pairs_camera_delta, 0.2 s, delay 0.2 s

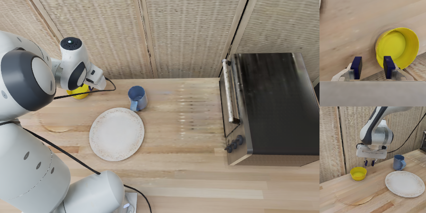R -343 -96 987, -14 40 91, -93 -37 2, 37. Camera 919, -6 -44 -89

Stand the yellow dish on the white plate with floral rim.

position x=-10 y=+3 z=+18 rotation rx=+1.3 ry=+1.5 rz=+1.0 grip=+1
